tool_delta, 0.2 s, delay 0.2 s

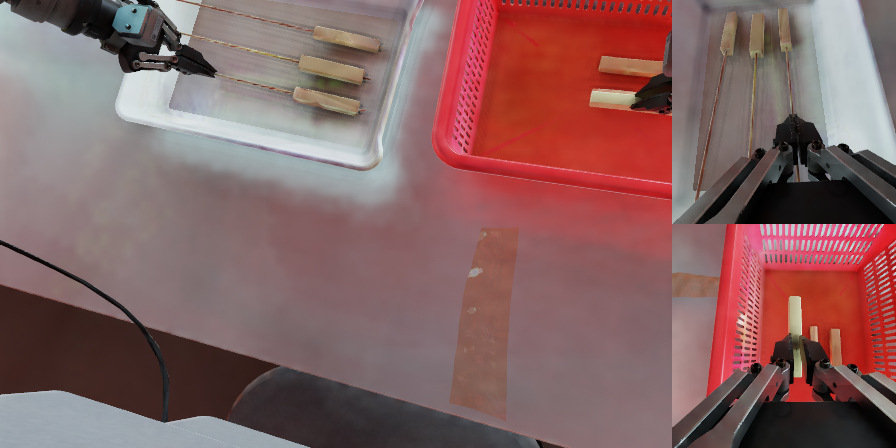R 149 726 260, -52 85 12, 20 -2 98, 12. L -367 793 374, 54 83 -15, -27 0 -96, 2. Camera 845, -23 95 19, 97 24 0

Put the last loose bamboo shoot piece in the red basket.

R448501571501500501488 L500500500500500501498
